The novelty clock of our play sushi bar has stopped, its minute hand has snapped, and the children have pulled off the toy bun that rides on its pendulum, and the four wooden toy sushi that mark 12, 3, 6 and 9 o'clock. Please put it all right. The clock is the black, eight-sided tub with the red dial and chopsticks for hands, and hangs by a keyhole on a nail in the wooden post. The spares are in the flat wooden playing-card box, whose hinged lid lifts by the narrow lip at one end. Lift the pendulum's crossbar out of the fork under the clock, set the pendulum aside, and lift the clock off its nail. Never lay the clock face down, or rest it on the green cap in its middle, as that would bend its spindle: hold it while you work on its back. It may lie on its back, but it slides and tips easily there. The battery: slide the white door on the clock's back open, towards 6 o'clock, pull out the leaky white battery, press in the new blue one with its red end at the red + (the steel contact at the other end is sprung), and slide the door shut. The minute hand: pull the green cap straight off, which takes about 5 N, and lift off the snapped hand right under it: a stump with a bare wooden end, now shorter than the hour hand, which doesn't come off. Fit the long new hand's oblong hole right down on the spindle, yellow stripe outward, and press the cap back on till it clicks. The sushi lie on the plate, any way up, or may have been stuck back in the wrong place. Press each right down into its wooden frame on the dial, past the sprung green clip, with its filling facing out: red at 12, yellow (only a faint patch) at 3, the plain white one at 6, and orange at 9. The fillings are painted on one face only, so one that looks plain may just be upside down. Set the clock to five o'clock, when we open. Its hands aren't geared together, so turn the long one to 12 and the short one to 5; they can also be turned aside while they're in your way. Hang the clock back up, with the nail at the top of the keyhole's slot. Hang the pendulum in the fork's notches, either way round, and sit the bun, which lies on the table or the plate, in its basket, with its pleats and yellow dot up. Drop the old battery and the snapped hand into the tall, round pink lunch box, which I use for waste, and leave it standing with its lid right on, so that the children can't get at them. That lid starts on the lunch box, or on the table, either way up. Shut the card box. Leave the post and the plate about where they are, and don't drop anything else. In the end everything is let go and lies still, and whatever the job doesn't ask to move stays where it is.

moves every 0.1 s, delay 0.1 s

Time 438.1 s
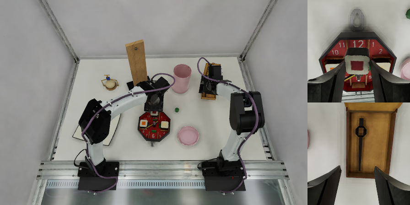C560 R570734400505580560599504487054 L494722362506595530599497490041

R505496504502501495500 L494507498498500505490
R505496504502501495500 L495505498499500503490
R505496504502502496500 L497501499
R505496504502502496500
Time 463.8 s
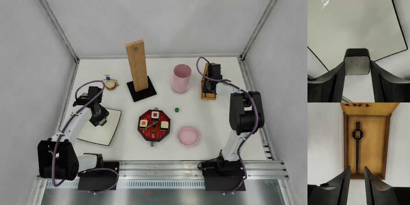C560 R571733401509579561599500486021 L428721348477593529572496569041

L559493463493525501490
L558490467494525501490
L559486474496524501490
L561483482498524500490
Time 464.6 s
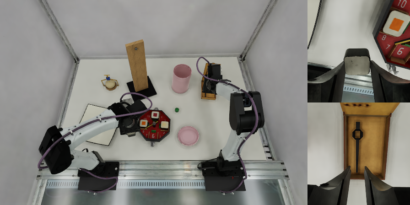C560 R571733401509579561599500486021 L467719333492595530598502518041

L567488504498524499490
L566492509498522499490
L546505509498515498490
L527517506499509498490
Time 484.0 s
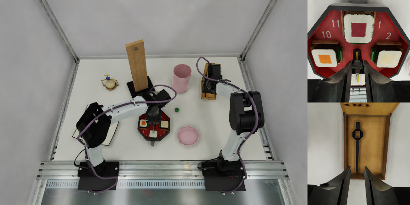C560 R571733401509579561599500486021 L493729349502597525600498499019

L497501499499476502490
L497501499499476502490
L497501498499476502490
L497501498499476502490
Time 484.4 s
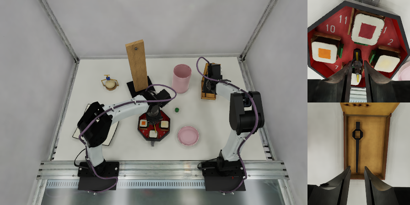C560 R571733401509579561599500486021 L492729349496597524597498523019

L497501498499476502490
L497501498499482502490
L498501498500488502490
L498501498500494502490
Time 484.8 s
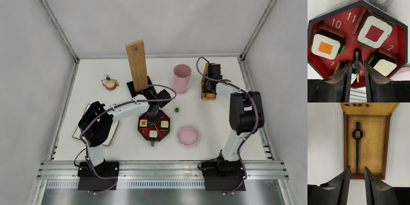C560 R571733401509579561599500486021 L492729349492597522592498540019

L498501498500497502490
L498501498500498502490
L498501498
L499501498
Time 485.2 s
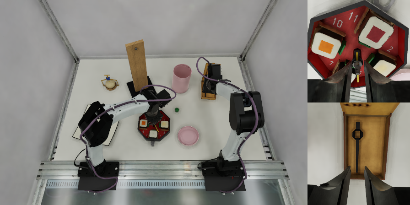C560 R571733401509579561599500486021 L492729349492597522591498541019

L498501499
L498501498
L499501498
L499501498
L499501499
L498501498
L499501498
L499501498
L498501498
L499500498
L498501498
L498501498
L498501498
L499501498
L499501498
L498501498
L498501498
L499501499
L498501498
L498501498
L499501498
L499501498
L498501498
L499501498
L499501499
L498501499
L498501498
L499501498
L499501498
L499501498
L498501498
L498501498
L498501499
L499501499
L499501498
L498501498
R500506505 L499501498
R500511510 L499501498
R501516515 L498501499
R501516517501501500500 L498501498
R501508518503501500500 L499501498
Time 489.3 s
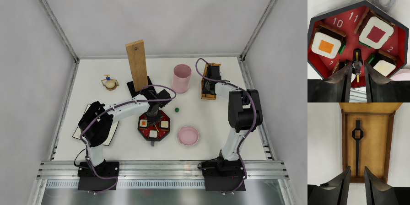C560 R571739401509581558599499486021 L492729349492597522591498542019

R501502519504501500500 L499501499
R502499519505501500500 L499501498
R503499518504501500500 L498501498
R504501515503501500500 L499501498
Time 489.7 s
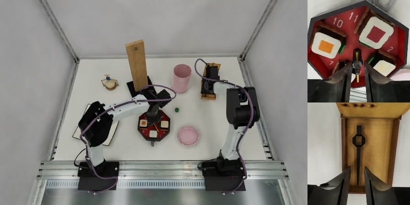C560 R571741404509580559599499486021 L492729349492597522591498542019

R504502514503501500500 L499501499
R503502515503501500500 L498501498
R503502513 L499501498
R503502510 L498501498
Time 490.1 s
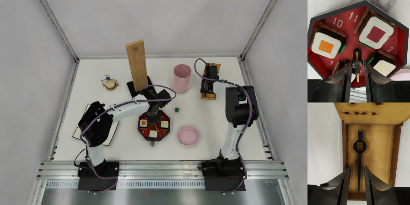C560 R571742407509579560599500486021 L492729349492597522591498542019

R504502507 L499501499
R504502505 L499501498
R504502504 L498501498
R504502504 L498501498
R503502504 L499501499
R504502504 L498501498
R504502504 L499501498
R504502504 L499501498
R504502504 L499501498
R504502505 L499501498
R503502504 L498501499
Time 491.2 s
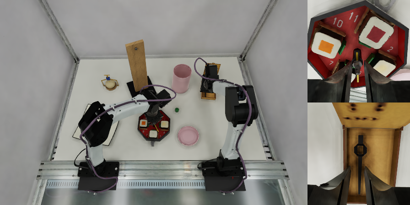C560 R571742408509579561599500486021 L492729349492597522591498542019

R503502503 L498501498
R503502501 L499501498
R503502500 L499501499
R503502500 L499501499
R503502500 L499501499
R503503500 L499501498
R503502500 L499501498
R503502500 L498501498
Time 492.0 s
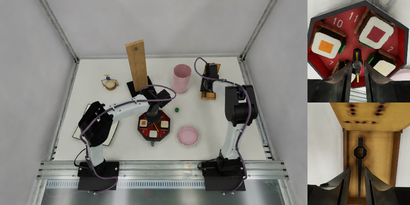C560 R571742408509578561599500486021 L492729349492597522591498542019

R502502500 L498501498
R502502500 L499501499
R502502500 L498501498
R503503500499501500479 L499501498
R503502500499501500479 L499501498
R501502499499500500487 L498501498
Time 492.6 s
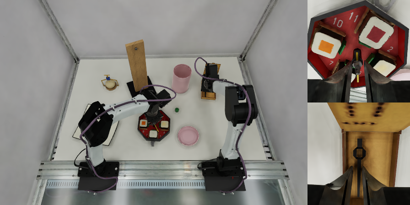C560 R572742409509578561599499485006 L492729349492597522591498542019

R500502498499500500494 L499501499
R500503498499500500494 L499501498
R500503498499500500494 L499501498
R500502498 L499501499
R500502498 L499501499
R500502498 L499501498
R500503498 L499501498
R500502498 L498500499
R500502498 L498501498
R500503498 L499501498
R500502498 L499501498
R500502498 L499501498
R500502498 L499501498
R500502498 L499501498
R500503498 L498501499
R500502498 L498501498
R500502498 L499501498500499502518
R500502498 L499501498500499502518
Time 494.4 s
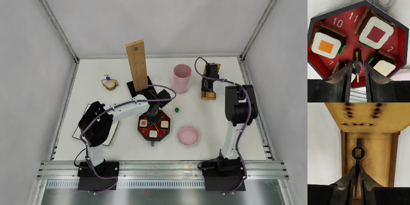C560 R572742409509578561599499485006 L492729349492597522591498542019

R500502498 L499501499500499502517
R500502498 L498497498
R500502498 L497493498
R500502498 L497493497
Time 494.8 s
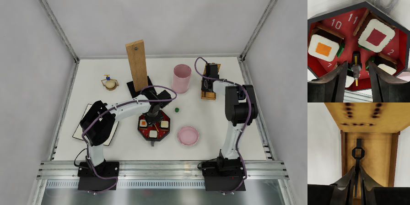C560 R572742409509578561599499485006 L492731349491597522590499543036

R500502498 L497493497
R500502498 L497493497
R500502498 L497493497
R500493500501500501495 L497492497
R500483502504500501494 L496491497
R500484501503500501495 L497491498
R500484501 L498490498
R500484501 L499483499502501500500
R500484500 L499476499503501498500
R500484500 L500476500503501498500
R500484499 L500476500503501498500
R500475497502500501494 L501476501503501498500
R500467495 L501477501503501498500
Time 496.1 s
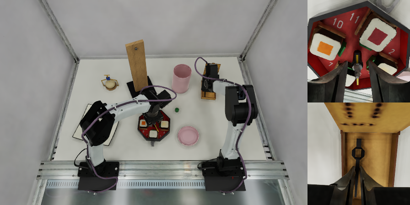C560 R572742409509578561599499485006 L492730349491597521590499543036

R500457493 L501469501503501498500
R499447495503500502494 L500461500503501498500
R493435494505499512495 L500452500503501498500
R487428493506498523495 L499447499503501499500
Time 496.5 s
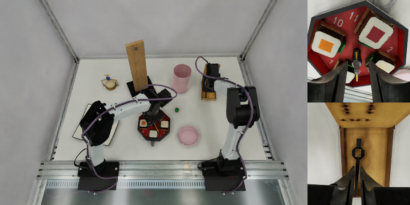C560 R572736405509581558599500486006 L493726350491597522590499543036

R475429485505497532494 L495447498507506501500
R465433479503496537495 L490448498511512503500
R451440472500494540495 L483455496518520506500
R442445466497492541494 L481459497523526508500
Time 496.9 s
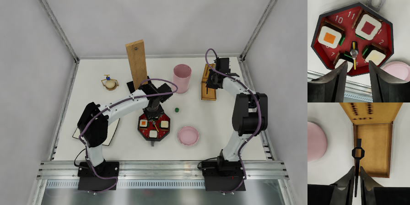C560 R567721401487579560595527485006 L492716351492596528592496539036

R438448461494492542495 L480465496526530509500
R437450457491492542495 L479473498528531510500
R436453452488492541495 L482477502529532510500
R433456448485491540495 L485478504530532510500
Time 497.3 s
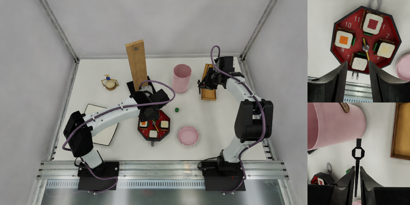C560 R553710392457572554580558486006 L485710347495588548599499512036

R432457445482490539495 L490476505531532509500
R429456443481488538494 L492474505532532508500
R429455441479486537495 L494473504532532507500
R432455440478486535495 L495472503533531507500
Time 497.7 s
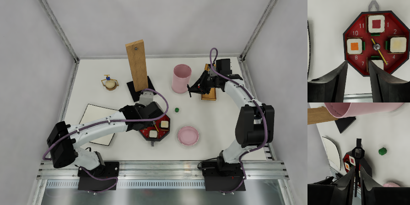C560 R536702380432563538560577479006 L481709345507574567598508481036

R434455439476485533495 L497470502533531506500
R436456438475485532495 L499470501533531506500
R439457440474484530494 L500468500532530506500
R442458442474483529495 L502467498533530506500
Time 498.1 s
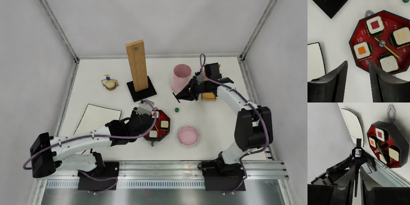C560 R520697367416552519544583465006 L478706343523559577589519459036

R448463446474482527495 L504466496532530505500
R453468449473481526495 L504467495532530505500
R467483461478483521495 L506465493532530505500
R479497472482486517495 L509466491531532505500
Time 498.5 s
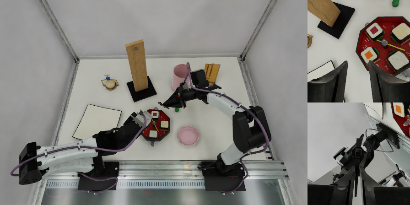C560 R502691352406532493531579447006 L476701341544539581571540442036

R491499483489490512495 L512466488531533506500
R496494487495493509495 L513467487530534506500
R498485489500493508495 L517467485530535506500
R498483488502493507495 L518468486530535506500
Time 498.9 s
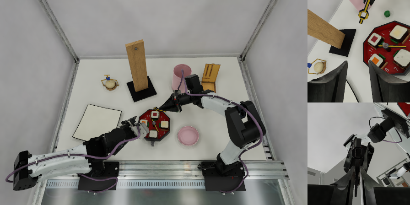C560 R500695351404527487529575440006 L477696337562525574553556436036

R499486487501494506495 L521472489529532505500
R498486488501494506495 L525476491527531505500
R498486488501494505495 L529482497521524502500
R499487488501494505495 L530484503515518499500
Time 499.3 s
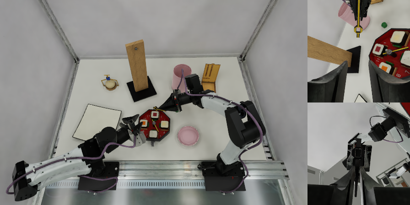C560 R500694351404525487528576441006 L480692337579516559530574440036

R499487488500494505495 L525487502511512498500
R499487488500494505495 L517485499508509496500
R499487488500494505495 L509480496508506494500
R499487488500494505495 L506476496508505492500
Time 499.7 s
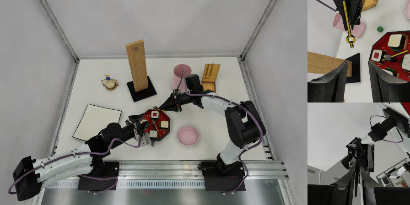C560 R500694351404525487528576441006 L486695338583518553523576439036

R499488488500494505495 L504479497507504494500
R499488488500494505495 L504482497506504495500
R499488488500494505495 L503484497506503495500
R499488488500494505495 L503484497506503495500
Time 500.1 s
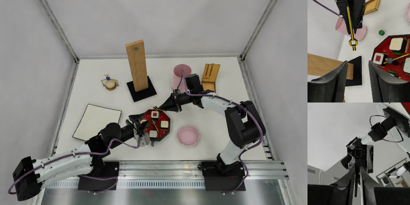C560 R500694351404525487528576441006 L486694338584516553523576440036

R499488488500495505495 L503484497506503495500
R499489489501495504495 L502485497505503495500
R499491492501496503495 L502485497505503496500
R500493494501498502495 L502485497505503496500
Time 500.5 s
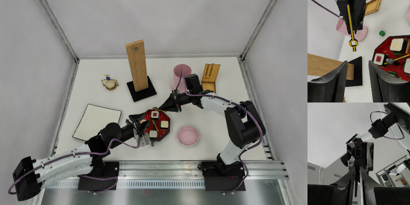C560 R500693350404523484528576441006 L486693338584515553523577440036

R500493494 L502486497505503496500
R500493495 L502486497505503496500
R500493495 L502486497505503496500
R500493495 L502486497505502496500
R500493495 L502486497505502496500
R500493495 L502487498505502496500
R500494495 L502489498504502497500
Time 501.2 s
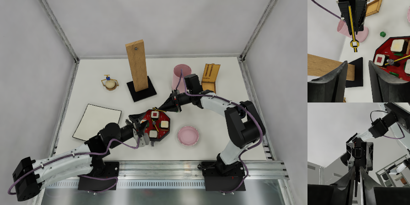C560 R500693349404522483528576441006 L486692338584514552524577441036

R500494496 L502489498504502497500
R501495497 L502490498503502497500
R501498498 L502490498503502497500
R501498498 L502490498503502497500
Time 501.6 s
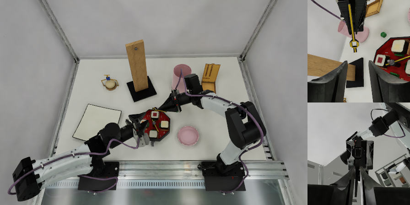C560 R500692349404522483528577442006 L486692338584514552524577441036

R501499498 L502490498503502497500
R501499498 L502490498503502497500
R501499498 L502491498503502497500
R501499498 L501492499503501498500
R501499498 L501495500
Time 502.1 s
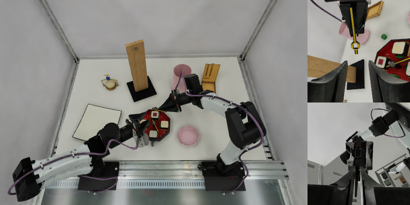C560 R500692349404521483528577442006 L487690337585511551524578442036

L500498500
hold
hold
hold
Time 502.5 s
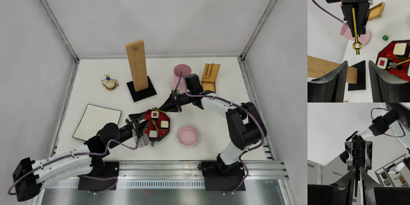C560 R500691348404521483527577442006 L487690337585510551525578443036

hold
L505502507499502497500
L508503512499504494500
L509506514498505494500
L511507511497505495500
L513503505497506494500
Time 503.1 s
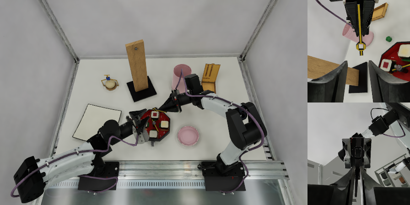C560 R500691348404521483527577442006 L488692342586509550525578442036

L512496503498506492500
L510498504498504494500
L508500505498503495500
L508501504498502497500
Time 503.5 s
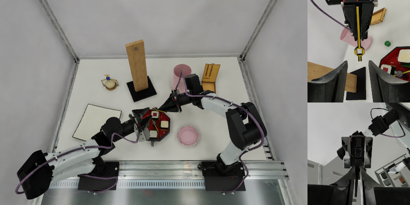C560 R500691348404521483527577442006 L491691344588505547527577442036

L509502505497501498500
L507502505497500498500
L505500503497500498500
L504497502498500497500
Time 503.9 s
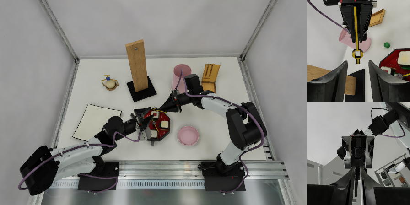C560 R500691348404521483527577442006 L492693345589505546526576441036

L503496501498500497500
L503497501498500498500
L503499501497500499500
L503500501497500499500
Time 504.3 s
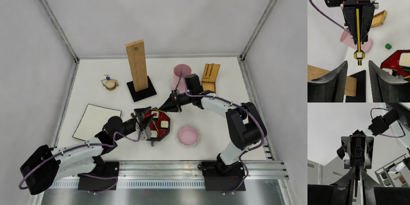C560 R500691348404521483527577442006 L492692345589503546527577442036

L503500501497500499500
L503500501497500499500
L503500501497500499500
L503500501497500499500
L503500501
L502498501
L502496501
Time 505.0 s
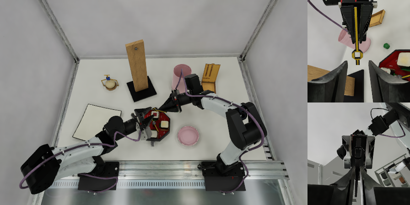C560 R500691348404521483527577442006 L493693345589505546527575440036

L502495501
L501494501
L501494501
L501494501
L501494501
L501494501
L501494501
L501495501
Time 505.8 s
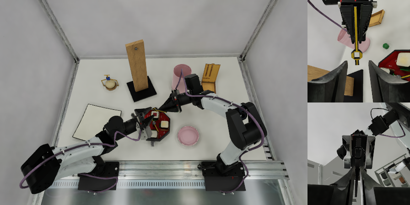C560 R500691348404521483527577442006 L493693345589504546528575439036

L501497500
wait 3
L502501501
L505502503
L505502503
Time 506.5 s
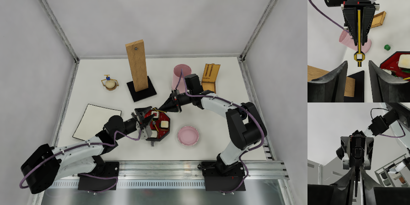C560 R500691348404521483527577442006 L493692345589504546528575440036

L504502502
hold
L501497500
L501498500
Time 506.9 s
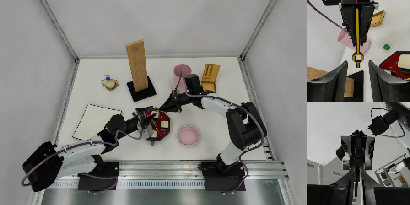C560 R500691348404521483527577442006 L494693346589505546527574439036

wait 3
L503499500500500500500
L504500501
L506501502499500501500
L506503504
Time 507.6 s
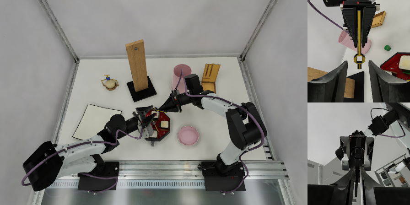C560 R500691348404521483527577442006 L495692347589505546528575439036

L506502503
L506503503499499502500
L504502502
L502500502
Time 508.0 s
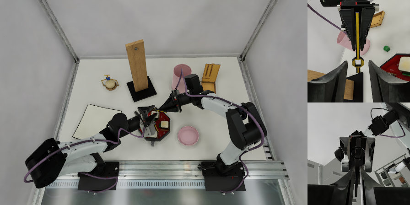C560 R500691348404521483527577442006 L497692347589505545527574439036

L499503501
L499504501
L499505501
L499505501
L499504501
L499505501
L499505501
L499505501
L499505500
L499505501
L499504500
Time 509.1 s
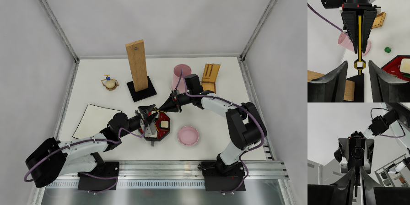C560 R500691348404521483527577442006 L497692348589505546527574439036

L499504500
L499505500
L499504500
L499504500
L499505500
L499504500
L499504500
L499504500
L499505500
L499504500
L499504500
L499504500
L499505500
L499505500
L499504500
L500504500
L500504500
L499504500
L500504499
L500504499
L500504500
L499504500
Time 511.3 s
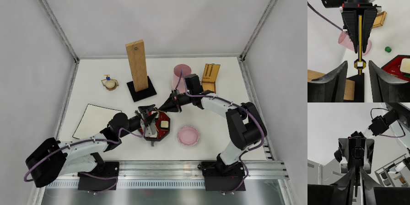C560 R500691348404521483527577442006 L497692348588505546527574439036

L499504500
L499504500
L499504500
L499504500
L499504500
L499503500
L499502500
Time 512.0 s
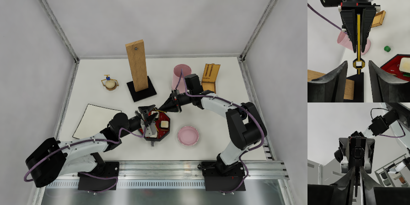C560 R500691348404521483527577442006 L497693348588506547527574439036

hold
L500501500500500500464
L500501500500500500464
L500501500501500500476
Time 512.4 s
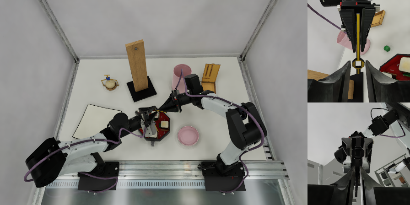C560 R500691348404521483527577442006 L497693348588507546526574438021

L500500500501500500481
L500500500501500500481
L499500500501500500481
L499500500
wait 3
R500500500500500500519
R500500500500500500519
R500500500500500500517
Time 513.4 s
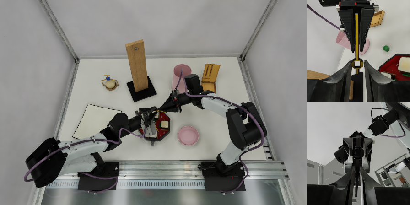C560 R500691348404521483527577442015 L497693348588507546526574438021

hold
hold
hold
hold
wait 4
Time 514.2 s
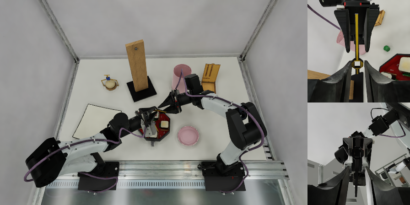C560 R500691348404521483527577442024 L497693348588507546526574439021

hold
hold
hold
hold
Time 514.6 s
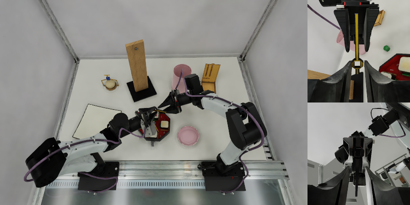C560 R500691348404521483527577442024 L497693348588507546526574439021

hold
R500500500500500500538
R501500501500500500538
R501491503503499501528
R501484505505499502500
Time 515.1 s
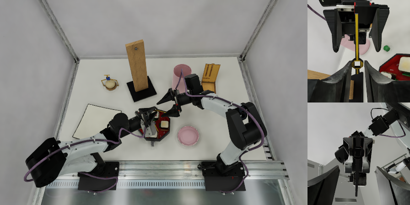C560 R500691348404521483527577442061 L497693348588507546526574439021

R501484505505500502500
R502485505505500503500
R503490503503500502500
R504491502503500502500
